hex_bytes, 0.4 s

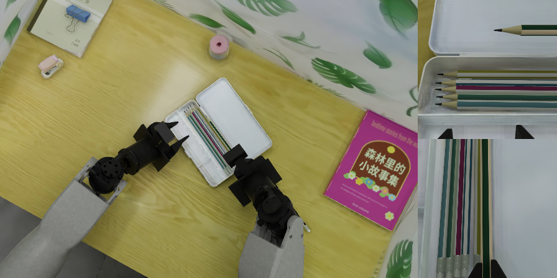R 71 1025 48, -30 79 53, 81 -8 59, 5. L -71 1058 124, 70 52 50, 58 0 -81, 39. Camera 1092, 0 99 10, 100 0 0

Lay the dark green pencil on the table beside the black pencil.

3AF9CB53C78E7FC7C0FA28008008008008008008F4
